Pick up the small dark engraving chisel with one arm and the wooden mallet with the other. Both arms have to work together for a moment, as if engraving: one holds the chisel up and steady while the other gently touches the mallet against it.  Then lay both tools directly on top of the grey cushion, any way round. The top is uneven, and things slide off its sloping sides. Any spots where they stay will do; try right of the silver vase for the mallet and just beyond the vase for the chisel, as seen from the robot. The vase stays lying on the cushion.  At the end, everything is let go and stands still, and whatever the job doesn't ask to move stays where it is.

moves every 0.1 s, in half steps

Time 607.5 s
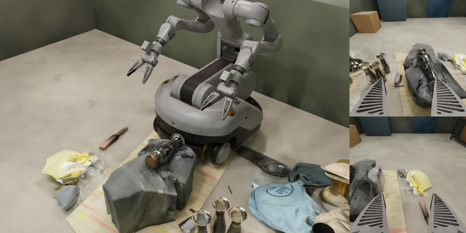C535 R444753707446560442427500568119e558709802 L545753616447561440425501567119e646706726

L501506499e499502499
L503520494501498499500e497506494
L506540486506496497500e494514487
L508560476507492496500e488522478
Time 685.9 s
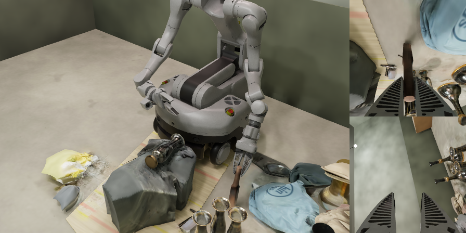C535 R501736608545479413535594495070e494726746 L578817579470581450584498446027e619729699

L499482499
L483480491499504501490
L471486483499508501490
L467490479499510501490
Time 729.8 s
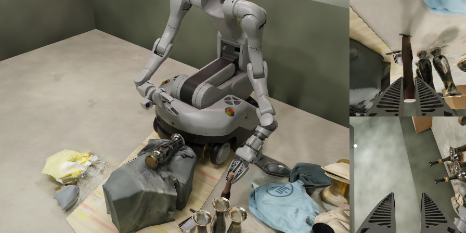C535 R501736608545479413535594495070e494726746 L567818569443563448563494423026e623728691

L519506515
L519504515
L518504514
L518504514
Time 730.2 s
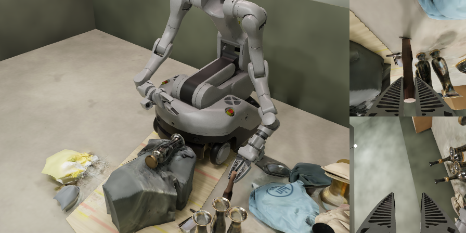C535 R501736608545479413535594495070e494726746 L570818571443564448563494423026e624727693

L516504515
L516504515
L516504515
L518504516
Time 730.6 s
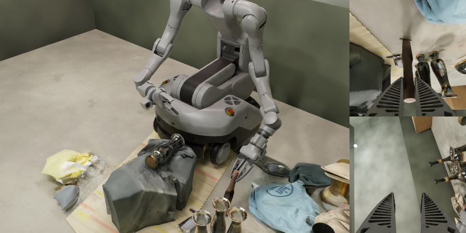C535 R501736608545479413535594495070e494726746 L573818573443564448563494423026e626727694

L519504515
L518504514
L516504515
L516504515
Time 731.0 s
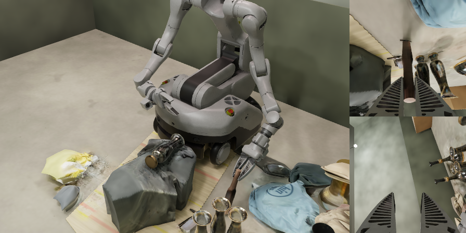C535 R501736608545479413535594495070e494726746 L576818575443564448563494423026e627726696

L516504515
L518504514
L518504514
L516502515
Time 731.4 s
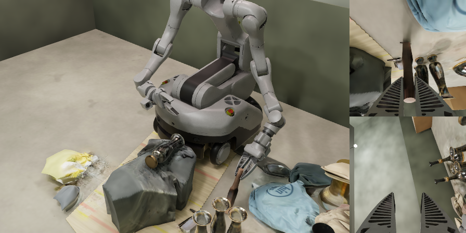C535 R501736608545479413535594495070e494726746 L579819577443564448563494423026e628726698

L515502513
L515500513
L515500513
L515502513
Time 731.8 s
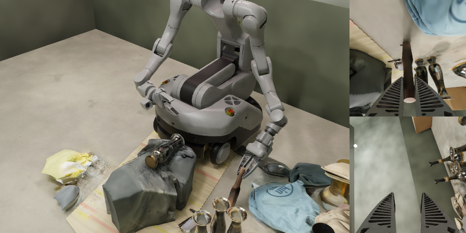C535 R501736608545479413535594495070e494726746 L582819579443564448563494423026e630725700

L515500513
L515502513
L515502513
L515500513
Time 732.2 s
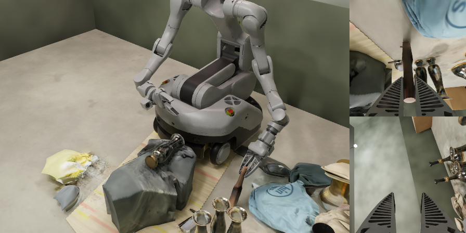C535 R501736608545479413535594495070e494726746 L585819581443564448563494423026e631724701

L515502513
L515502513
L509500510
L508500509
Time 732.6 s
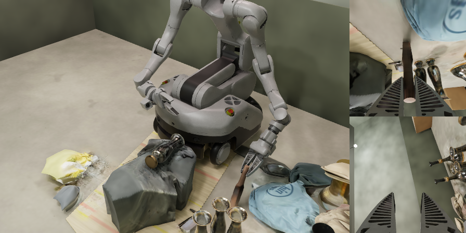C535 R501736608545479413535594495070e494726746 L587819583443564448563494423026e632724702

L511500509
L511500509
L508502509e497502506
L508502509
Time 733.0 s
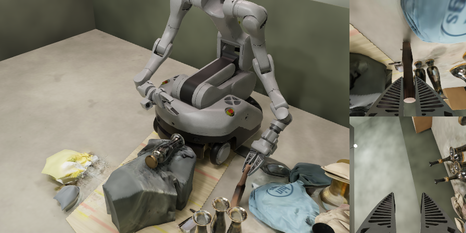C535 R501736608545479413535594495070e494726746 L589819584443564448564495423026e632723703

L507502507
L507502507
L508502506
L510504508
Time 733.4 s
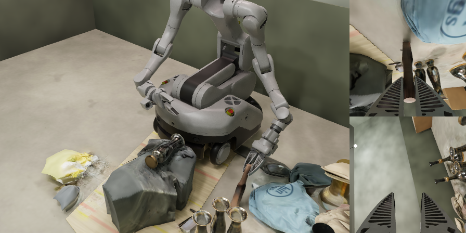C535 R501736608545479413535594495070e494726746 L590819585443564448564495423026e632723704

L510502508
L510502508
L508502506
L508502506
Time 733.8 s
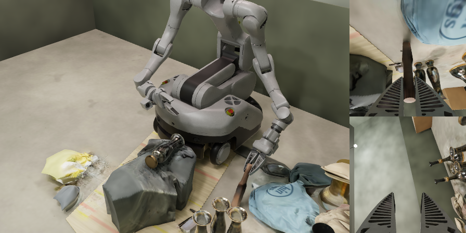C535 R501736608545479413535594495070e494726746 L591819585443564448563494423026e633723704

L510500508
L511500509
L510500508
L505500506
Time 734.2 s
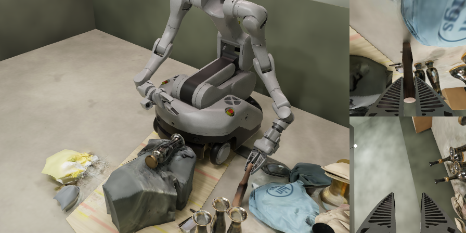C535 R501736608545479413535594495070e494726746 L592819586443564449563494423026e633723705

L503500503
hold
hold
hold
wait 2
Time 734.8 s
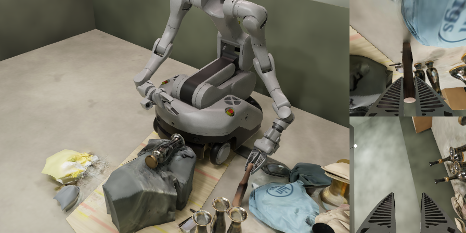C535 R501736608545479413535594495070e494726746 L592819587443564448564495423026e633722705

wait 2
L500492500
L497484497
L488486492503502500490
L479490486
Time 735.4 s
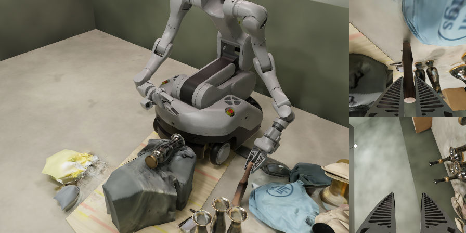C535 R501736608545479413535594495070e494726746 L591817586442564449563496423026e633722705

L474492480501504499490
L474492480
L478494485500504497490
L477496483502504496490
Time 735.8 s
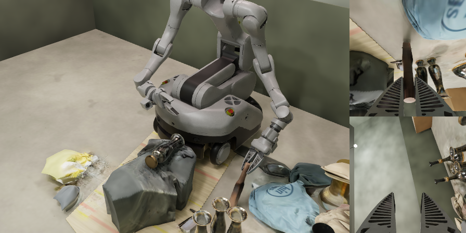C535 R501736608545479413535594495070e494726746 L587816583442565451562496421026e633723702

L475500482502506496490
L474498478500506497490e506500471
L476500479503504497490
L481498479503502497490
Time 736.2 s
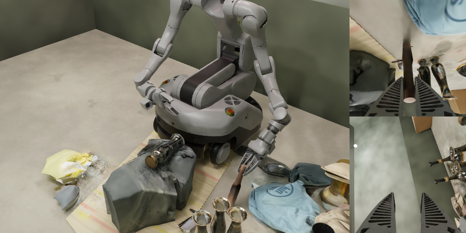C535 R501736608545479413535594495070e494726746 L582816580441567454559497419026e633724697

L476498479500504497490
L474498480
L476500479502504496490
L477502480502504496490e503500468
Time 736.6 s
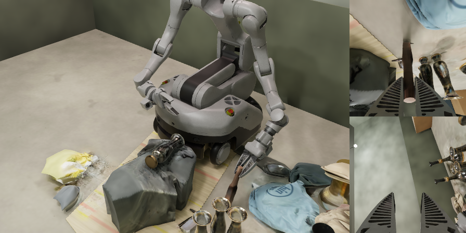C535 R501736608545479413535594495070e494726746 L577815577441568457556497417026e632724693

L481500482
L485502481501502499490
L480504481501504499490
L478502482
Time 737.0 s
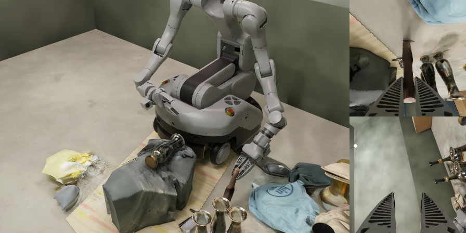C535 R501736608545479413535594495070e494726746 L573816574440568459555497416026e632724688

L486502488
L493506493500502497490
L496510493
L496510493
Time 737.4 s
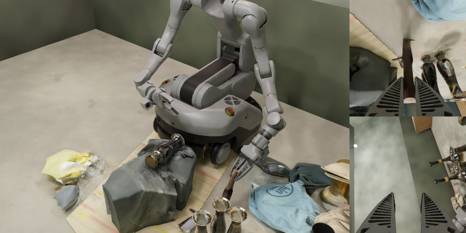C535 R501736608545479413535594495070e494726746 L571817573440569460554498416026e631724686

L497508494
L500506494
L502504496
L500504494
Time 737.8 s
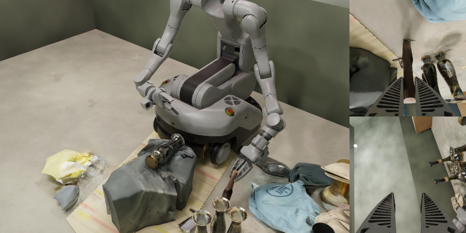C535 R501736608545479413535594495070e494726746 L571818573440569460554498416026e631724685

L500504494
L500504494
L502504496
L497504494
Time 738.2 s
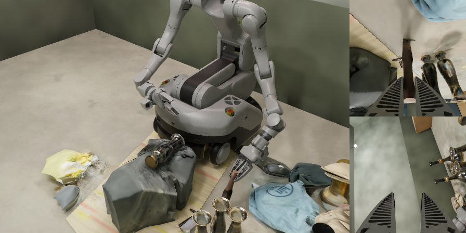C535 R501736608545479413535594495070e494726746 L571818573439569460553497415026e631724685

L495504491
L493502490
L495502491
L497504494
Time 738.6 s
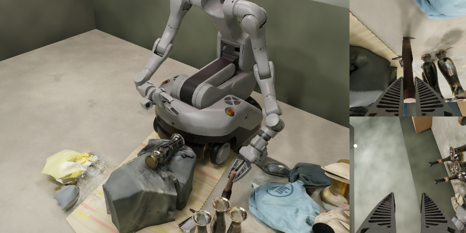C535 R501736608545479413535594495070e494726746 L569818572439568460553497415026e630725684

L497504494
L496504493
L496504493
L497504494
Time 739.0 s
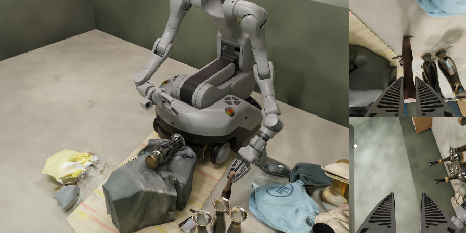C535 R501736608545479413535594495070e494726746 L568817571439568460553497415026e630725683

L497504494
L496504493
L496504493
L496504493
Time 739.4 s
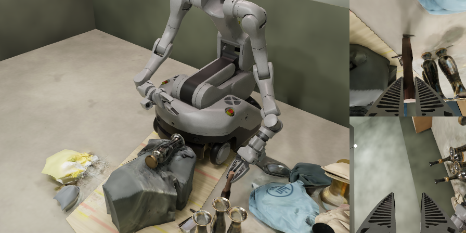C535 R501736608545479413535594495070e494726746 L566817570439568460553497415026e629725683

L497504494
L496504493
L496504493
L496504493
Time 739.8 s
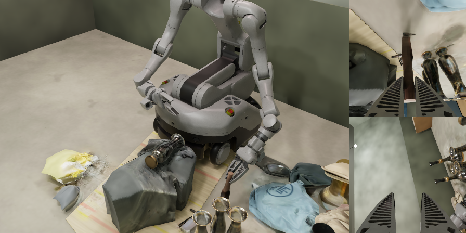C535 R501736608545479413535594495070e494726746 L565817569439568460553497415026e628725682

L499504496
L501504499
L503504497
L503504497
L503504497
L503504497
L504504499
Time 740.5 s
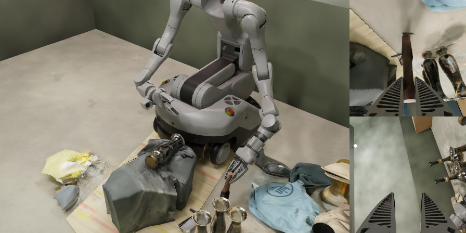C535 R501736608545479413535594495070e494726746 L565817569440569460553497415026e628725682

L504504499
L504504499
L504504499
L504504499
L504504499
L504504499
L508504500
L510502502
L514502504
L515502505
L515502508
L515502508
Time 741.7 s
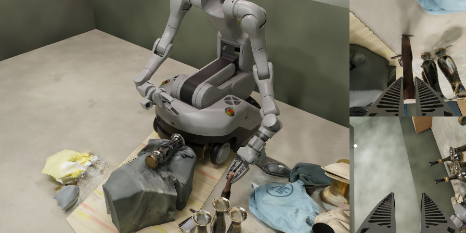C535 R501736608545479413535594495070e494726746 L567817570440569459553496416026e629725683

L515502508
L514502506
L514502506
L515502508
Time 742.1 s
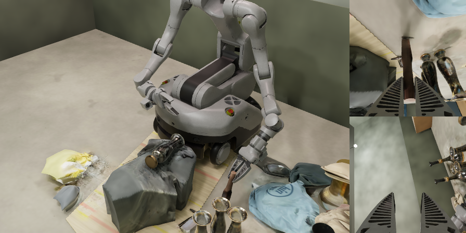C535 R501736608545479413535594495070e494726746 L569817571440569459553496416026e630725684

L515502508
L514502509
L514500509
L515500508
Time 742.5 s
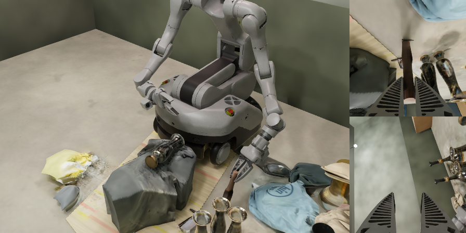C535 R501736608545479413535594495070e494726746 L572818572441569459553496416026e631724685

L514500506
L511500506
L511500509
L511500509
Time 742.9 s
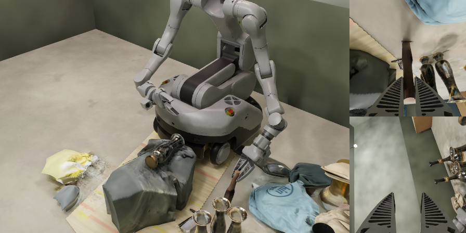C535 R501736608545479413535594495070e494726746 L574818573441570459554496416026e632724686

L512500508
L511498506
L510498508
L510498508
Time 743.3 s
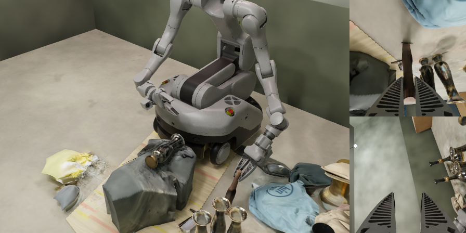C535 R501736608545479413535594495070e494726746 L576818574441570459554496416026e633724687

L510498508
L508498509
L509498510
L509498510
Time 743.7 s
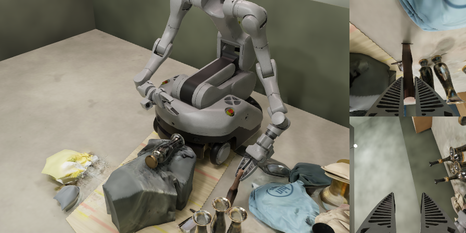C535 R501736608545479413535594495070e494726746 L579819575441570459554496416026e634723688

L508498509
L507498507
L508498509
L508498509
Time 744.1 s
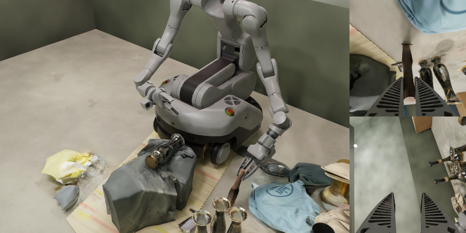C535 R501736608545479413535594495070e494726746 L581819576441570459554496416026e635723689

L510498508
L510498508
L510496508
L508496509
